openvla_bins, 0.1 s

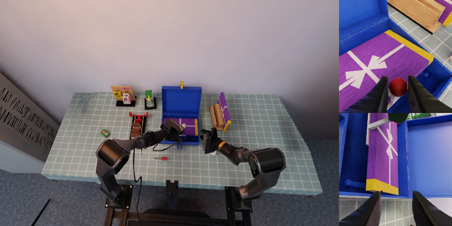R 180 113 1033, -56 -39 74, 1 -89 -46, 32. L 54 96 1050, 67 -11 73, 67 51 -54, 19. Camera 1053, -2 -50 -86

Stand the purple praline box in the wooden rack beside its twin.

128 128 128 128 128 128 80 128 126 128 126 129 128 13
